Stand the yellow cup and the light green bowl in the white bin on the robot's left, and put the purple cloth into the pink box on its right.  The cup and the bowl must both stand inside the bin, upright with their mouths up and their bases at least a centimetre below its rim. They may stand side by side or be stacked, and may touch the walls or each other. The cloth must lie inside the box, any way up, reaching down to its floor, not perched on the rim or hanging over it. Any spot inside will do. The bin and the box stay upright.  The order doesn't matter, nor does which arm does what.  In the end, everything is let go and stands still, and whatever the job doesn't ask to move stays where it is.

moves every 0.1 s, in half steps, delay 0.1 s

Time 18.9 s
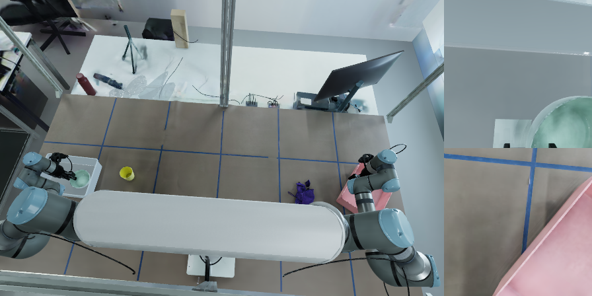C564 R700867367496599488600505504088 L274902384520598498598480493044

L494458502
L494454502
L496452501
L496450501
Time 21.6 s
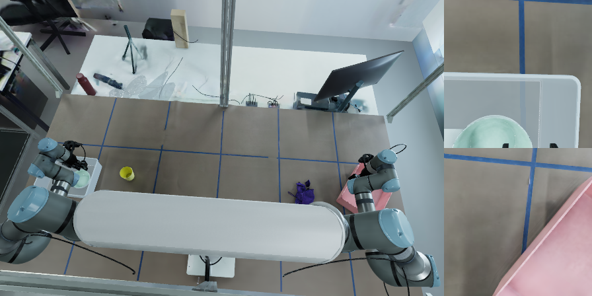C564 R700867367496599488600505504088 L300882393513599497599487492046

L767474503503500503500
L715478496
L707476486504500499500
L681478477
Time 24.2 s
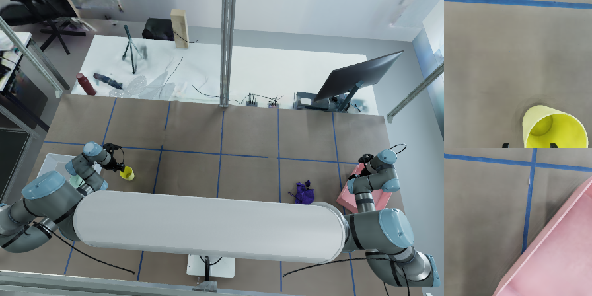C564 R700867367496599488600505504088 L351887392512599499599488493046

L502524499
L500522500
L500520500
L500518500
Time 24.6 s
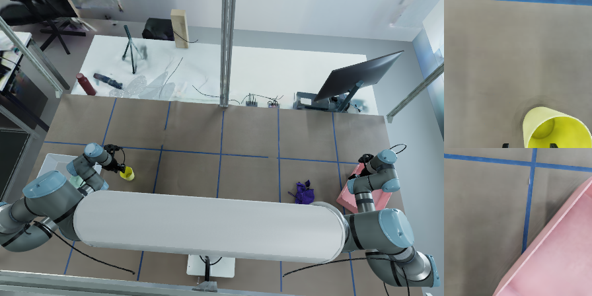C564 R700867367496599488600505504088 L351890392512599499599488493046

L500516500
L501514502
L501514502
L501512502
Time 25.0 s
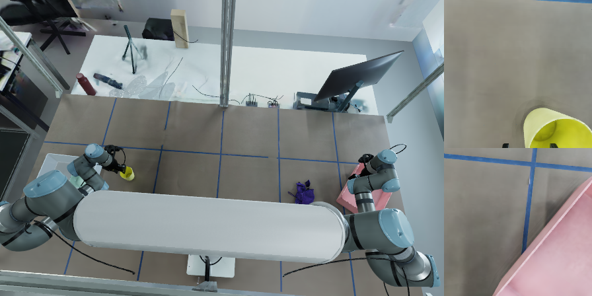C564 R700867367496599488600505504088 L351892392512599499599488493046

L500512500
L500512500
L502510499
L502510499
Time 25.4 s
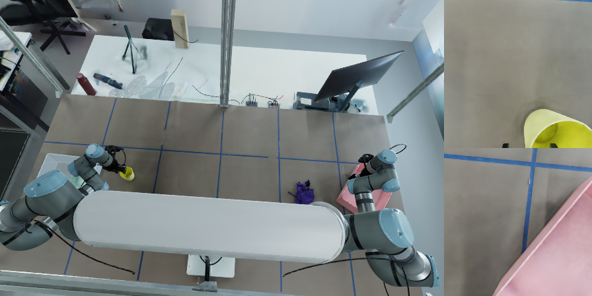C564 R700867367496599488600505504088 L351893392512599499599488493046

L502510499
L500510500
L500510500
L500510500
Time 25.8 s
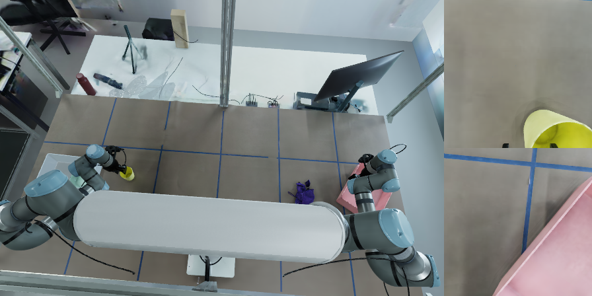C564 R700867367496599488600505504088 L351894392512599499599488493046

L500510500
L500510500
L500508500
L500506500
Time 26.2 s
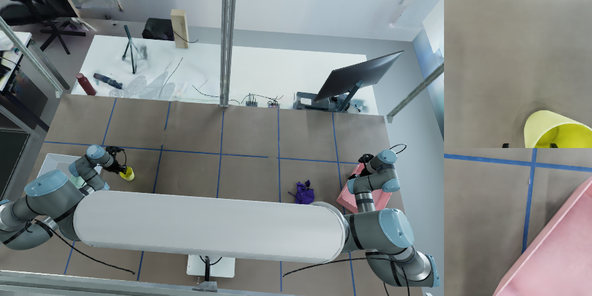C564 R700867367496599488600505504088 L351895392512599499599488493046

L500504500
hold
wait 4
L500500500500500500481
L500498500500500500481
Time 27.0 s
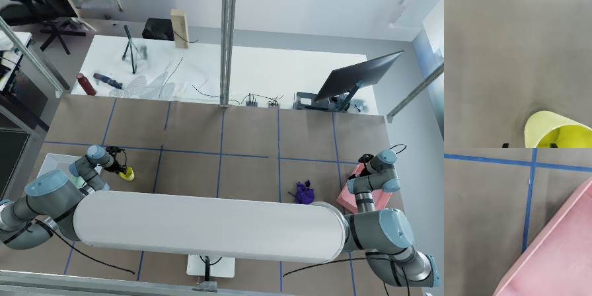C564 R700867367496599488600505504088 L351895392512599499599488493046

L500498500500500500461
L500498500500500500461
L500498500500500500466
L500496500500500500473
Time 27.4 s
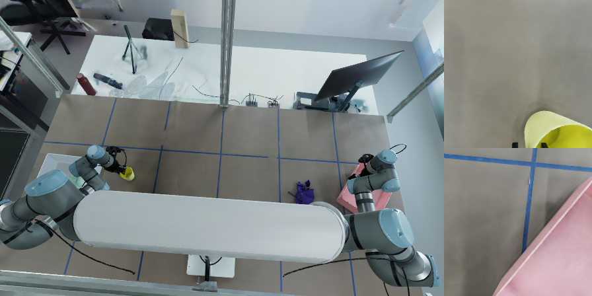C564 R700867367496599488600505504088 L351895392512599499599488493021

L500496500500500500485
L500496500500502500493
L500484500500500500495
L498474501
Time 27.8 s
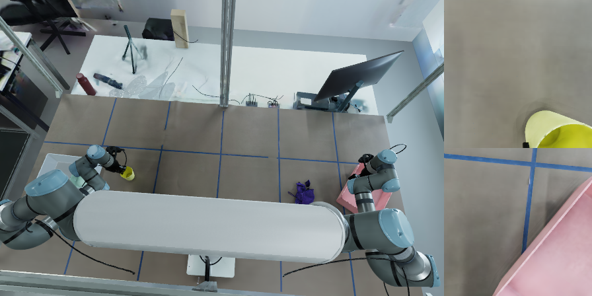C564 R700867367496599488600505504088 L351895392512599499599488493004

L498462501
L498466501
L497462499
L496460499
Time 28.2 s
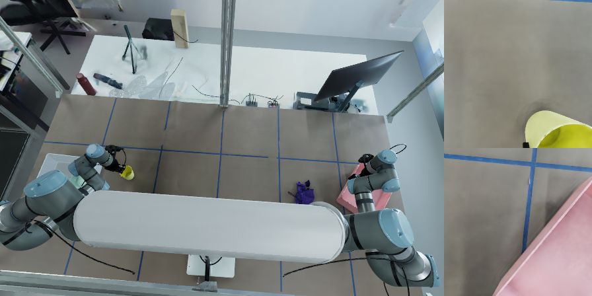C564 R700867367496599488600505504088 L351892392512599499599488493004

L496456499
L496452499
L494450500
L494450500
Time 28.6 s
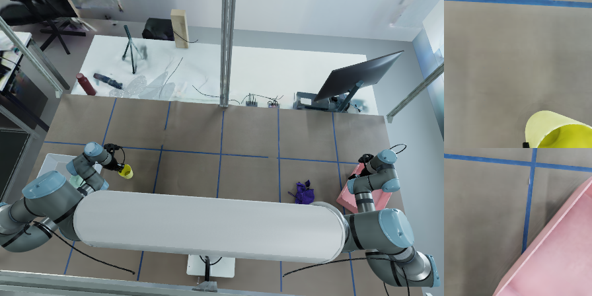C564 R700867367496599488600505504088 L351887392512599499599488493004

L494456500
L491458499
L489458497
L487456498
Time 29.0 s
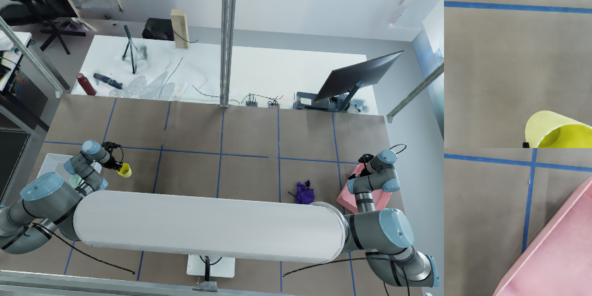C564 R700867367496599488600505504088 L351881392512599499599488493004

L484454497
L482452497
L482452497
L482452497
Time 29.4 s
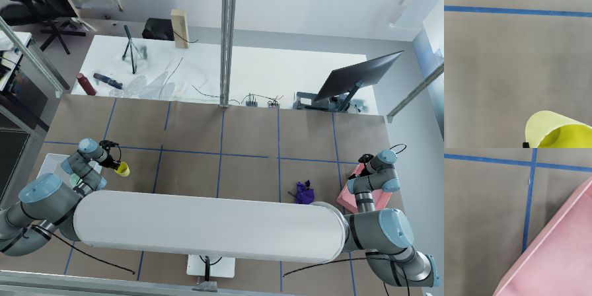C564 R700867367496599488600505504088 L349876392512599499599488493004

L485462498
L483462499
L480462498
L479460498
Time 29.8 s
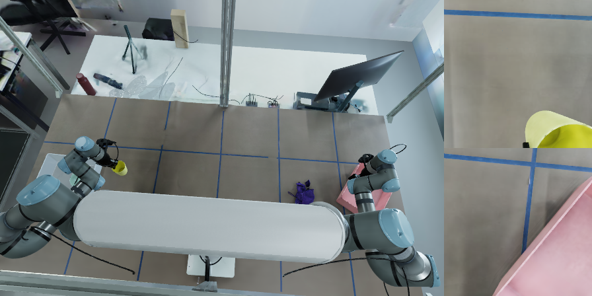C564 R700867367496599488600505504088 L347871392512599499599488493004

L478456496
L478456496
L478458496
L484470497
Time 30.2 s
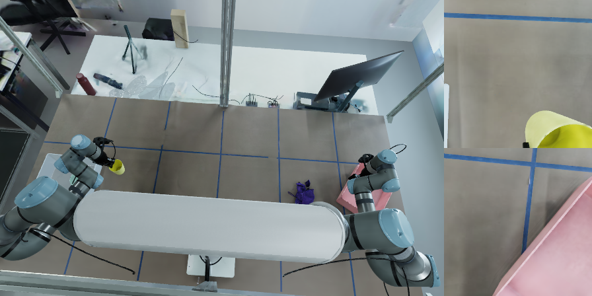C564 R700867367496599488600505504088 L344866392512599499599488493004

L489480499
L494488500
L496494499
L497496499
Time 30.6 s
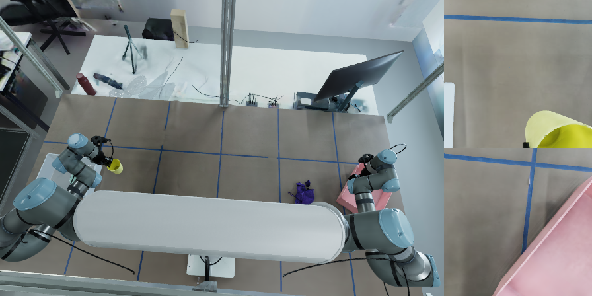C564 R700867367496599488600505504088 L343863391512599499599488493004

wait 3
L479500507500494500496
L419502521501476504496
L333504535502450508496
L238506539503420510496
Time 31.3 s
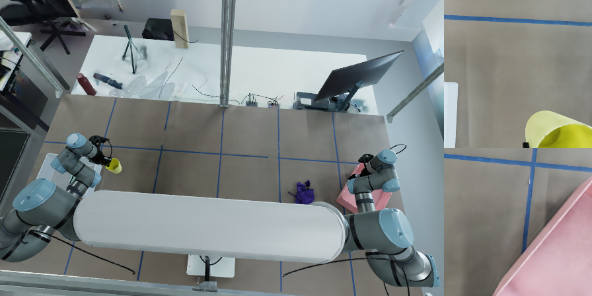C564 R700867367496599488600505504088 L340863392512599500599488496004

L269506532502428508496
L213506514502410506496
L283504502501432504496
L235506477502414499496
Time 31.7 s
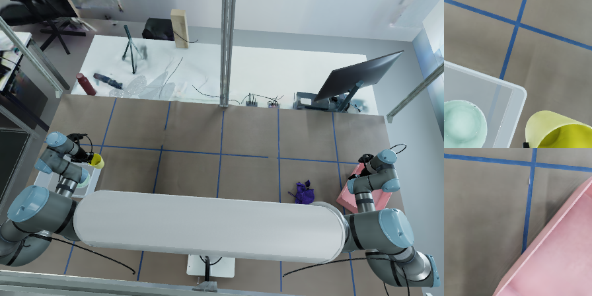C564 R700867367496599488600505504088 L310863397507600504596492527004

L300504476502434499496
L258508449501418496496
L247514426502410493496
L297514433502428493496
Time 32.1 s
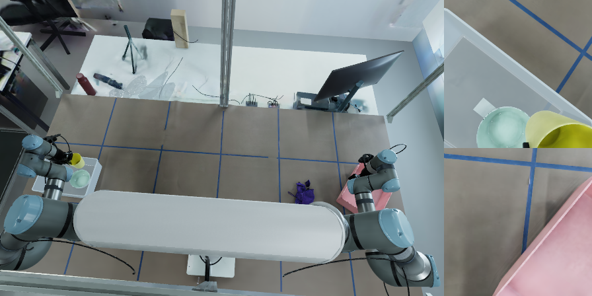C564 R700867367496599488600505504088 L282864394506600507583491555004

L311518423501430491496
L356516434502444493496
L400512449500460494496
L439510466501474496496
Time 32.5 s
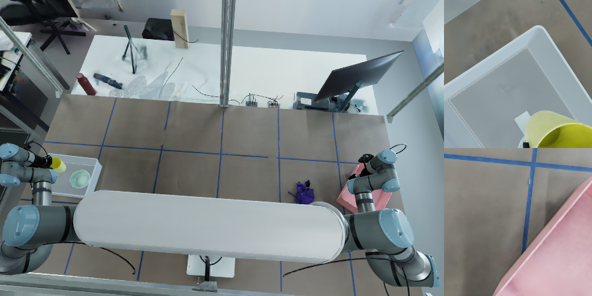C564 R700867367496599488600505504088 L259865386506599509563489577004

L467506481499486498496
L484504490499494498496
L492502494
L495502497
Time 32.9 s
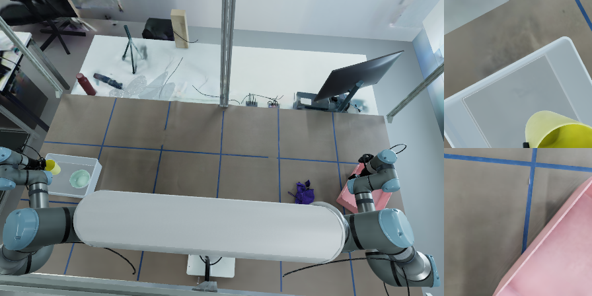C564 R700867367496599488600505504088 L253866383507599510556488582004

hold
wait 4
L500512500
L500524500
L500532500
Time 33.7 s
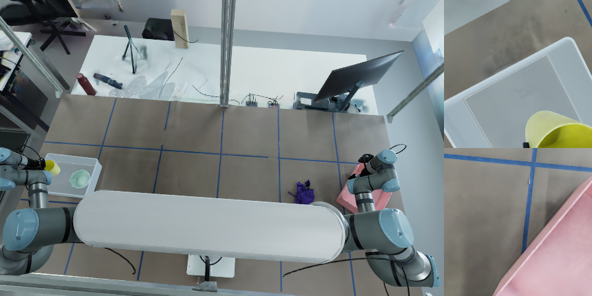C564 R700867367496599488600505504088 L253867382507599510556488582004

L502540499
L501546497
L501548496
L501550496
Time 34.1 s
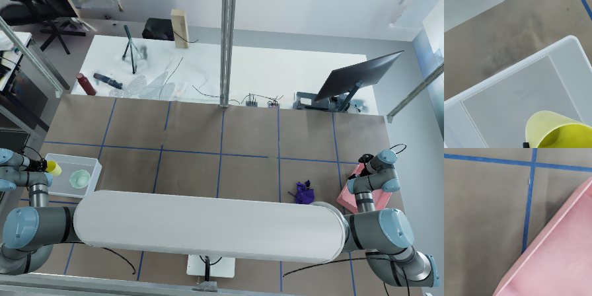C564 R700867367496599488600505504088 L253871383507599510556488582004

L501552496
L501548496
L501548496
L501548497
